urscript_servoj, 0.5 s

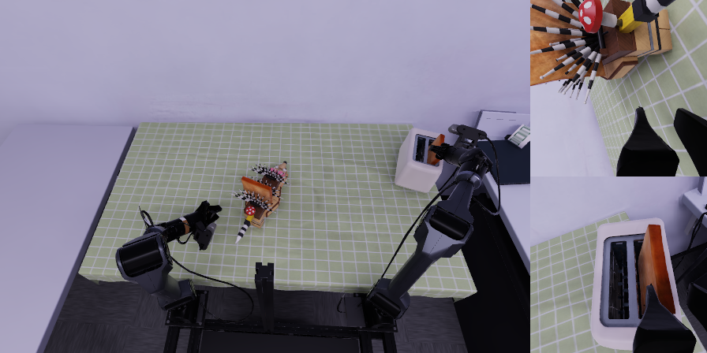R joints -38 112 -100 29 41 -30, 475 -571 213, 71 -16 -68, -33 -94 -11, 34. L joints 25 84 -21 90 -57 53, 283 226 99, 61 -62 -50, -35 35 -87, 31. Camera -195 18 1016, 57 4 -82, 3 -100 -2
servoj([-0.6643, 1.9561, -1.7394, 0.5051, 0.7165, -0.5191]) # right
rq_move(168) # right
servoj([0.4319, 1.4663, -0.3674, 1.5674, -0.9954, 0.9216]) # left
rq_move(175) # left

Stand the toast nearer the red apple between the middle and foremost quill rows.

servoj([-0.6424, 2.0103, -1.7749, 0.5096, 0.6942, -0.5152]) # right
rq_move(167) # right
rq_move(174) # left
